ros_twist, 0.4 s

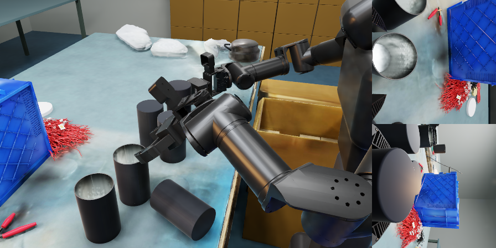R 618 -98 141, 61 79 -5, 79 -61 0, 86. L 590 245 163, 77 -2 -64, -3 -100 0, 94. Camera 294 863 663, 23 -82 -53, -96 -27 -1

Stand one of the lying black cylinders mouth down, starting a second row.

right_twist: {linear: {x: 0.000, y: 0.000, z: 0.000}, angular: {x: 0.00, y: 0.00, z: 0.00}}
right_gripper: {position: 0.075}
left_twist: {linear: {x: -0.003, y: 0.000, z: 0.000}, angular: {x: -0.01, y: 0.01, z: 0.00}}
left_gripper: {position: 0.094}
